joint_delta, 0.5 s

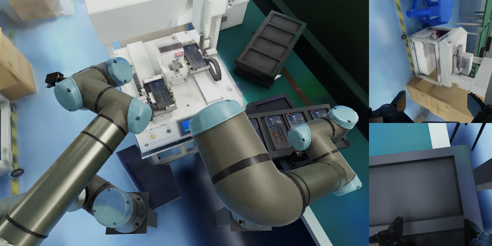R joints 18 -110 144 -123 -100 -79, 168 -480 86, -18 -3 -98, -15 99 0, 88. L joints 60 -117 120 -69 -36 -42, 372 435 343, 20 83 -53, -10 55 83, 88. Camera -80 18 958, 46 -1 -89, -2 -100 0

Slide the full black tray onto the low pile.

R536514490506508545500 L499498504504506495500
